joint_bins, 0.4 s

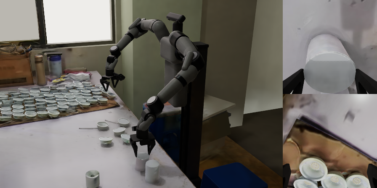R joints -60 82 -76 -119 -22 -7 -60, 329 -275 154, 0 0 -100, 79 61 0, 90. L joints -43 74 -60 -77 -10 -9 -55, 381 470 75, 0 0 -100, -100 5 0, 60. Camera 845 1693 849, -33 -88 -34, -94 35 0

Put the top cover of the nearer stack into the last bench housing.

128 128 128 128 128 128 128 255 118 129 119 105 132 149 125 166
